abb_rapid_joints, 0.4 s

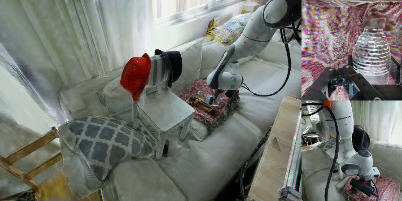R joints -28 71 2 -102 25 179 -52, 489 -271 110, 10 -1 -99, 2 100 0, 59. Camera 269 573 884, 52 -51 -69, -74 -67 -7
MoveAbsJ [-28.2,71.2,1.6,-102.4,24.6,179.3,-51.8], vmax, fine, tool0;
g_MoveTo 58.7;

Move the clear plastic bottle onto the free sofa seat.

MoveAbsJ [-29.5,59.2,1.1,-113.1,25.4,178.1,-51.5], vmax, fine, tool0;
g_MoveTo 18.8;
